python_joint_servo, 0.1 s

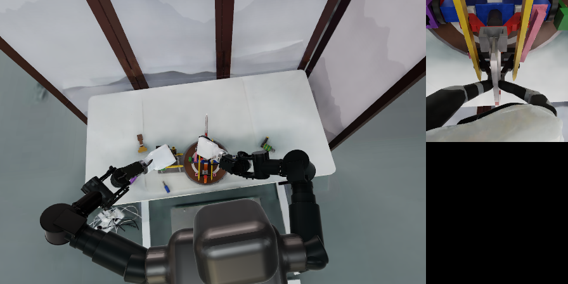R joints 79 -6 -18 76 -128 0 -22, 462 36 109, 52 -7 -85, 13 99 0, 5, tips -28 137 180, -33 160 188, -34 130 137, -57 133 135, -75 133 133. L joints -82 61 16 -101 109 12 -15, 373 183 174, -1 -15 -99, 29 -95 14, 21, tips 47 131 181, 53 167 189, 48 129 136, 70 130 131, 89 132 128. Camera 40 19 1244, 36 -2 -93, -8 -100 -2
right.servo_j([1.383, -0.112, -0.314, 1.332, -2.240, 0.005, -0.386])
right.gripper.move(0.005)
right.move_thumb(-0.028, 0.137, 0.180)
right.move_index(-0.033, 0.160, 0.188)
right.move_middle(-0.034, 0.130, 0.137)
right.move_ring(-0.057, 0.133, 0.135)
right.move_little(-0.075, 0.133, 0.133)
left.servo_j([-1.429, 1.060, 0.281, -1.763, 1.895, 0.202, -0.259])
left.gripper.move(0.021)
left.move_thumb(0.047, 0.131, 0.181)
left.move_index(0.053, 0.167, 0.189)
left.move_middle(0.048, 0.129, 0.136)
left.move_ring(0.070, 0.130, 0.131)
left.move_little(0.089, 0.132, 0.128)

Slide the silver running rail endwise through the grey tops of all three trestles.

right.servo_j([1.380, -0.117, -0.315, 1.385, -2.243, 0.033, -0.424])
right.gripper.move(0.000)
left.gripper.move(0.023)
left.move_thumb(0.046, 0.131, 0.181)
left.move_ring(0.069, 0.130, 0.131)
